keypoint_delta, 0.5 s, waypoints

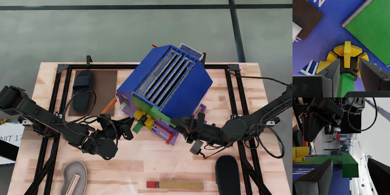R 87 710 241, -96 0 29, 1 -100 1, 42. L -71 818 293, 68 31 67, 65 -67 -35, 23. Camera 1020, -1 90 43, 100 1 0

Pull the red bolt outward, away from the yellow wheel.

R510498461501505501500496501 L500500500503497498497503502
